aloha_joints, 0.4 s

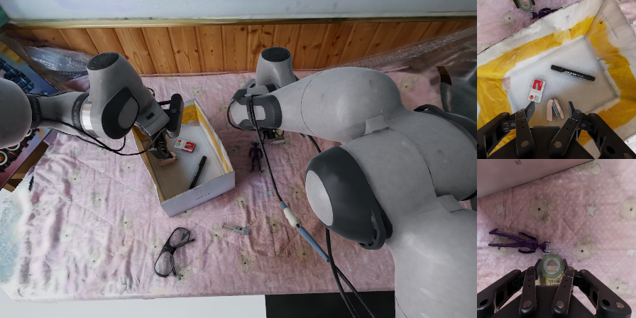R joints 20 41 -5 -97 4 138 -87, 646 -116 26, 0 0 -100, 99 17 0, 47. L joints 32 27 -40 -123 10 145 78, 565 184 87, -1 -20 -98, -100 3 0, 72. Camera 110 -26 845, 48 0 -88, 0 -100 0
[0.550, 0.474, -0.701, -2.149, 0.175, 2.526, 1.355, 0.80, 0.358, 0.724, -0.082, -1.698, 0.076, 2.413, -1.512, 0.53]

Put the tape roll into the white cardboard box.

[0.682, 0.239, -0.804, -2.283, -0.022, 2.488, 1.377, 0.80, 0.363, 0.672, -0.084, -1.709, 0.069, 2.372, -1.504, 0.08]
